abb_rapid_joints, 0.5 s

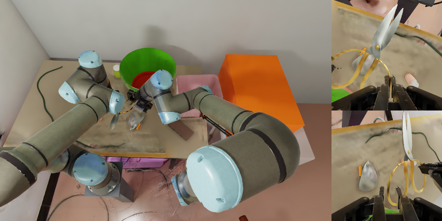R joints 113 -95 134 -151 -69 49, 332 126 235, 19 47 -86, 32 80 50, 24. L joints 65 -112 134 -113 -91 -40, 334 251 230, 0 0 -100, -28 96 0, 5. Camera -173 -14 1051, 50 -2 -87, 0 -100 2
T_ROB_R: MoveAbsJ [112.7,-94.8,133.5,-150.9,-69.4,48.9], vmax, fine, tool0;
T_ROB_R: g_MoveTo 24.2;
T_ROB_L: MoveAbsJ [65.3,-111.6,134.0,-113.3,-90.6,-40.1], vmax, fine, tool0;
T_ROB_L: g_MoveTo 5.4;

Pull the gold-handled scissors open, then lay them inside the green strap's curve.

T_ROB_R: MoveAbsJ [113.2,-93.3,134.2,-153.4,-69.6,49.4], vmax, fine, tool0;
T_ROB_R: g_MoveTo 0.0;
T_ROB_L: g_MoveTo 0.0;
